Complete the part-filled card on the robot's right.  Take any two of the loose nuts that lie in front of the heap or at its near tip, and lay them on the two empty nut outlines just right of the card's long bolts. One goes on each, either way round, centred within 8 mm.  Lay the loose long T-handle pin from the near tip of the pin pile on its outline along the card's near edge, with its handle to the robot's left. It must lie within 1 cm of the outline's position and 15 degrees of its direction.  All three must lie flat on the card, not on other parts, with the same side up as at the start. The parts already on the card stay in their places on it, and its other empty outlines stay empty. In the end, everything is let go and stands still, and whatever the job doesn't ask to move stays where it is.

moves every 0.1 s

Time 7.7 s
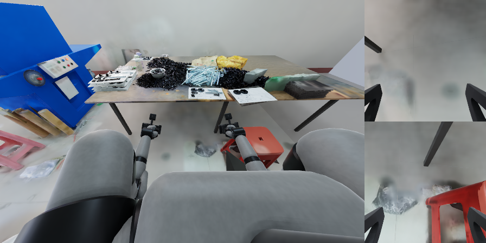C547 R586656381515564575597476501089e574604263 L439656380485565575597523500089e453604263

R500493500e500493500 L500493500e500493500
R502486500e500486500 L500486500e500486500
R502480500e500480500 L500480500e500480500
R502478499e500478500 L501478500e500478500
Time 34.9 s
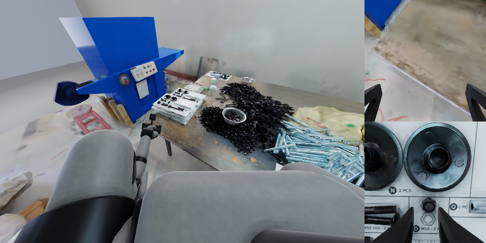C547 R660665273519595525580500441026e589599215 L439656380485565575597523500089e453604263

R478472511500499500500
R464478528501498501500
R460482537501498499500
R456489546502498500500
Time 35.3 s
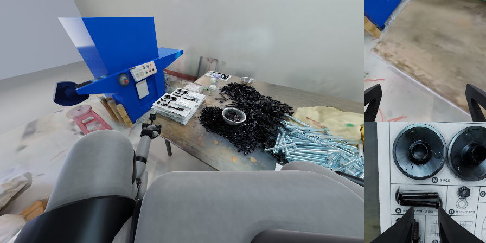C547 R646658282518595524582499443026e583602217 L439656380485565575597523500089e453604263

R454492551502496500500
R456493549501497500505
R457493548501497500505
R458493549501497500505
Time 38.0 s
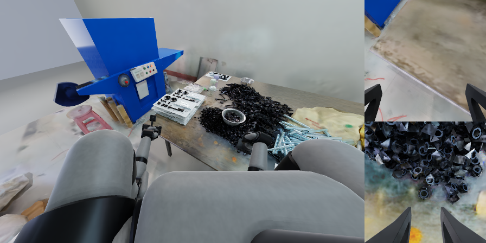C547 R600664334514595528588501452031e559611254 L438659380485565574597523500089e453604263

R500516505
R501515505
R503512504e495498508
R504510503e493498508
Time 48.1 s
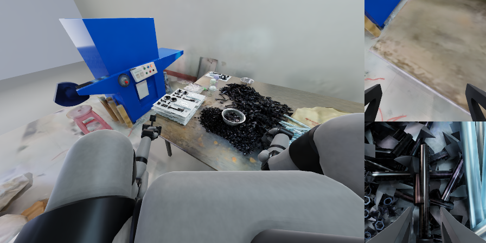C547 R654664349537585537569501428030e580591280 L438659380485565574597523500089e453604263

R504503505
R502502505
R502499503500499499470
R501499501500499499470
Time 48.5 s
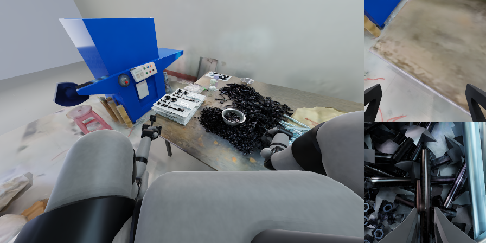C547 R655665351537585537569501428014e582588282 L438659380485565574597523500089e453604263

R500498501500499500483e498497503
R500498501500499500490e498497504
R500499500499500500490
R499499502500499500490
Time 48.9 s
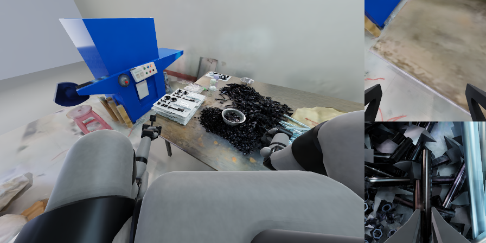C547 R655665351537585537570501428011e582587283 L438659380485565574597523500089e453604263

hold
hold
R501498501
R502498500
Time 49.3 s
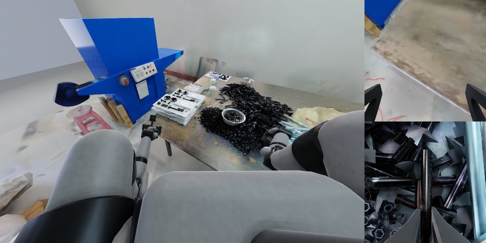C547 R655665351537585537570501429011e582587283 L438659380485565574597523500089e453604263

hold
hold
R500489500
R500479500
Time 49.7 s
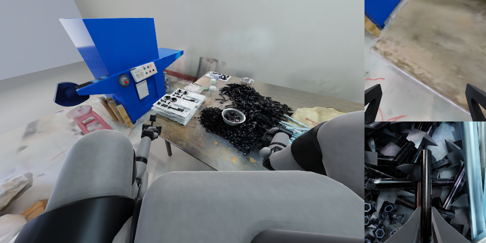C547 R655662351538585538571500429011e580589282 L438659380485565574597523500089e453604263

R500472486499505500490
R502471472499510500490
R503481450499516500490
R501496434498519502490
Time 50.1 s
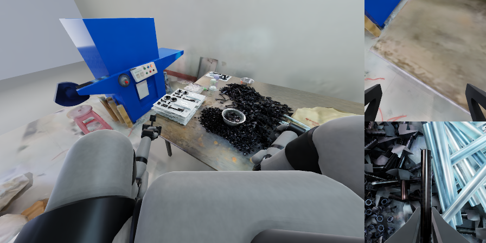C547 R658650340544583533559501419011e573595278 L438659380485565574597523500089e453604263

R499506426498522502490
R499507429499523502490e466507499
R499506433500524502490e469499508
R498504439500524502490
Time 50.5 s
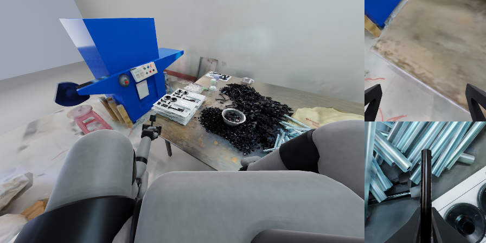C547 R659654309550585515529499404011e562599276 L438659380485565574597523500089e453604263

R500499444501524501490
R502499443501524500490
R503499441501524499490e494484516
R503499441501524499490e500481517
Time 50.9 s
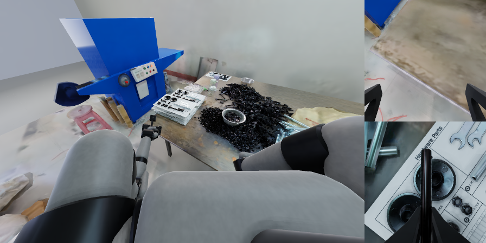C547 R661654283553584496494499400011e558596279 L438659380485565574597523500089e453604263

R502500447501522500490
R502502450501520501490
R505502451501518500490
R508501452501517499490e520488504
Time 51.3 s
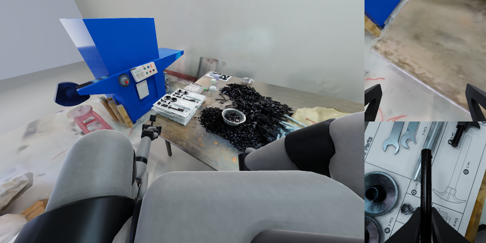C547 R662656262550585482467499406011e561592281 L438659380485565574597523500089e453604263

R509506463501513500490e523486505
R511510473501510500490
R514512486501507499490
R512514489501507499490
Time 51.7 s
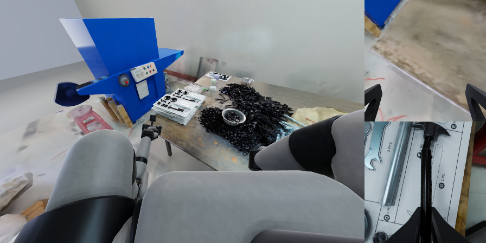C547 R666661252547585476455499411011e569589281 L438659380485565574597523500089e453604263

R508513493501506500490e519489501
R506509495501504500490e517487503
R505502500
R506497504
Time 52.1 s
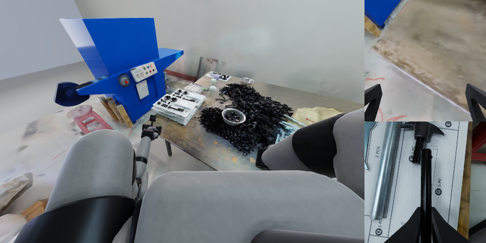C547 R667664249546585474451500413011e574587281 L438659380485565574597523500089e453604263

R502498502
hold
hold
R503505499500503500490
R505511496500505500490
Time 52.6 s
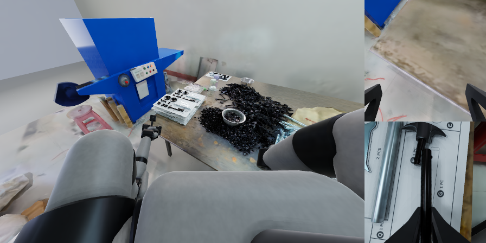C547 R668666250546585473450500414011e576586281 L438659380485565574597523500089e453604263

R506512494500507501490
R506511491500508500490
R506508491500507500490
R504506493500505500490
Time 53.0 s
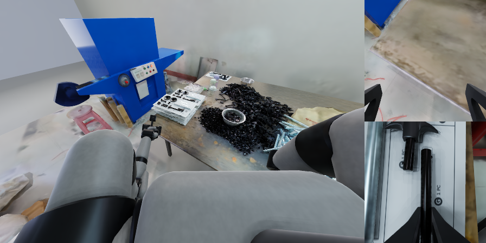C547 R670671247543585469442499418011e582585279 L438659380485565574597523500089e453604263

R505501498
R504500499500502499490
R500501497500502500515
R499501499500501501515
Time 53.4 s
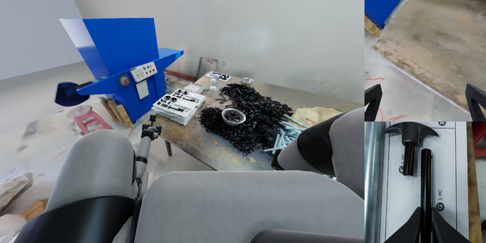C547 R671672247543585469441500419012e584583278 L438659380485565574597523500089e453604263

R500499500500501501513
hold
R498500500
R498500500
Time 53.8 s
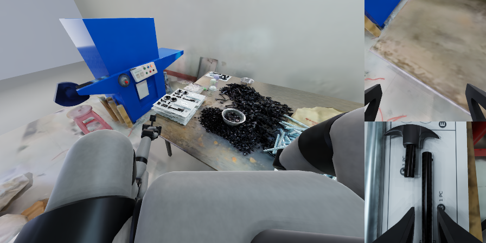C547 R671671247542585468440500420024e585582278 L438659380485565574597523500089e453604263

R498500500
R495493503
R491485505
R488472512501499500519
R484468518501499500519
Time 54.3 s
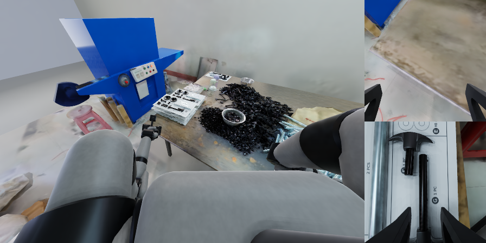C547 R669663248543584467439499420036e580580283 L438659380485565574597523500089e453604263

R484464521501499500540e475486525
R485464522502499501538e477484522
R488466519501499501537
R491468517500499501519
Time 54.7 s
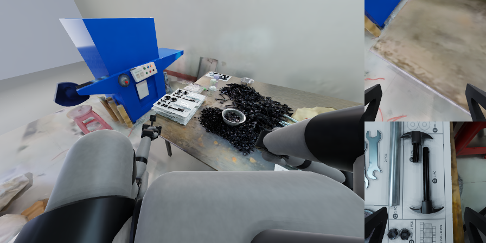C547 R663650253542585468439500421085e573574292 L438659380485565574597523500089e453604263

R493473515500499501508
R494478513
R496483510
R496486507
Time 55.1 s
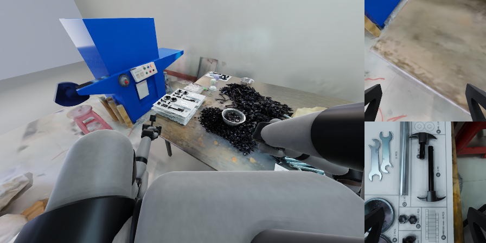C547 R661642258543585468439500420088e570569295 L438659380485565574597523500089e453604263

R497493503
R498497501
R498499501
R498499501
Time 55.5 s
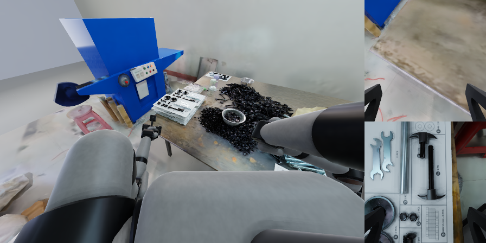C547 R661641258542585468440500420088e569568296 L438659380485565574597523500089e453604263

hold
hold
hold
hold
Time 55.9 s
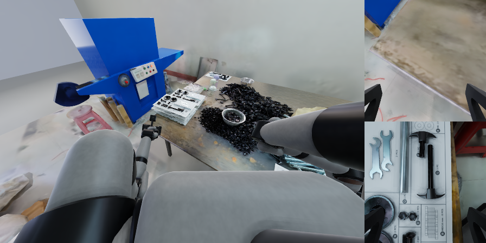C547 R661641258542585468440500420088e569568296 L438659380485565574597523500089e453604263

hold
hold
hold
hold
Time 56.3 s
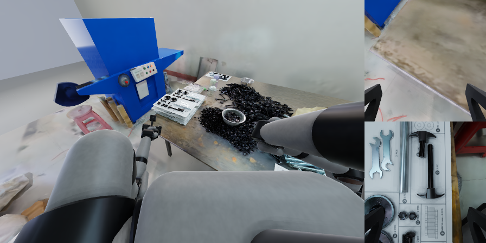C547 R661641258542585468440500420088e569568296 L438659380485565574597523500089e453604263

hold
hold
hold
hold
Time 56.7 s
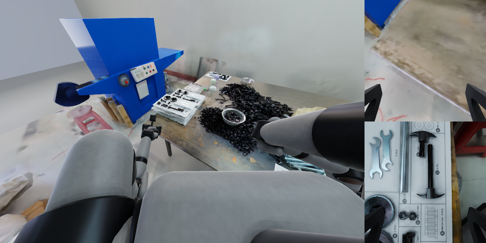C547 R661641258542585468440500420088e569568296 L438659380485565574597523500089e453604263

hold
hold
hold
hold
